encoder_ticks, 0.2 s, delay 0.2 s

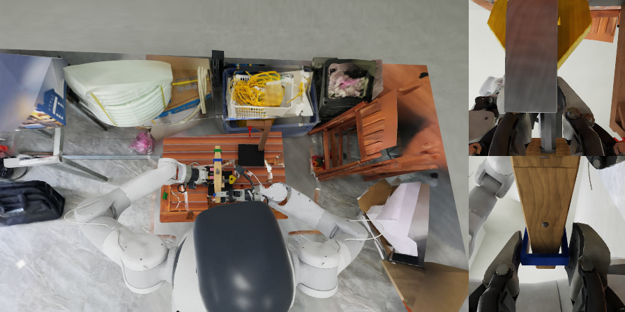R joints -67 -43 22 -107 39 -12 35, 244 75 232, -5 100 0, 0 0 -100, 42. L joints 49 -37 -11 -94 -124 37 -8, 339 80 147, 4 -86 -51, 100 5 -1, 16. Camera 73 3 1325, 30 1 -95, 4 -100 0
1286,1556,2297,831,2496,1913,2445,42,2609,1628,1926,974,634,2468,1960,16

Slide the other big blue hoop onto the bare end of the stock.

1300,1542,2302,857,2507,1916,2461,24,2609,1628,1926,974,634,2468,1960,7
